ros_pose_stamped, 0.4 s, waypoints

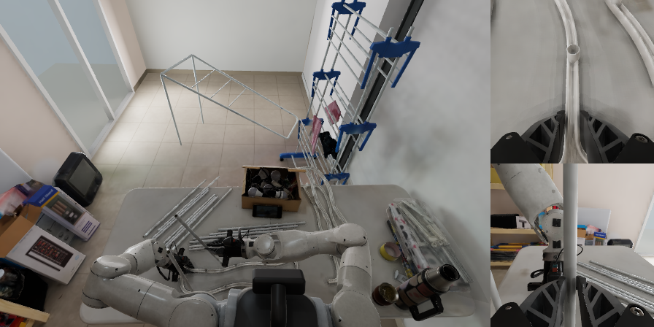R 284 237 243, 8 97 -25, 100 -7 5, 11. L 267 343 13, -1 -53 -85, -100 3 0, 14. Camera -107 80 1196, 68 1 -74, 3 -100 1
right_pose: {position: {x: 0.2837, y: 0.2366, z: 0.2425}, orientation: {x: -0.568, y: -0.547, z: -0.463, w: 0.404}}
right_gripper: {position: 0.0114}
left_pose: {position: {x: 0.2674, y: 0.3430, z: 0.0134}, orientation: {x: 0.667, y: -0.691, z: 0.194, w: 0.199}}
left_gripper: {position: 0.0145}

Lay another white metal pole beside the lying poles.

right_pose: {position: {x: 0.3268, y: 0.1788, z: 0.2026}, orientation: {x: -0.648, y: -0.633, z: -0.358, w: 0.228}}
right_gripper: {position: 0.0000}
left_pose: {position: {x: 0.2673, y: 0.3430, z: 0.0135}, orientation: {x: 0.668, y: -0.690, z: 0.195, w: 0.199}}
left_gripper: {position: 0.0000}
